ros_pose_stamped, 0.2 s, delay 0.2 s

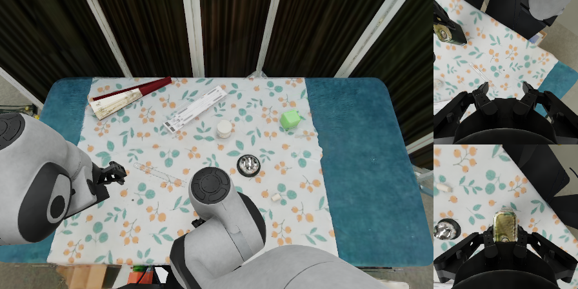R 315 -22 88, -1 -1 -100, -74 67 0, 48. L 344 259 212, 0 0 -100, -52 86 0, 82. Camera 215 -34 818, 40 2 -92, 5 -100 0
right_pose: {position: {x: 0.3150, y: -0.0216, z: 0.0878}, orientation: {x: 0.404, y: -0.915, z: 0.002, w: 0.004}}
right_gripper: {position: 0.0484}
left_pose: {position: {x: 0.3438, y: 0.2595, z: 0.2118}, orientation: {x: -0.268, y: 0.964, z: 0.000, w: 0.002}}
left_gripper: {position: 0.0823}

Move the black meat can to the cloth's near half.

right_pose: {position: {x: 0.3157, y: -0.0201, z: 0.0850}, orientation: {x: 0.403, y: -0.915, z: 0.002, w: 0.001}}
right_gripper: {position: 0.0833}
left_pose: {position: {x: 0.3439, y: 0.2594, z: 0.2118}, orientation: {x: -0.267, y: 0.964, z: 0.000, w: 0.002}}
left_gripper: {position: 0.0824}
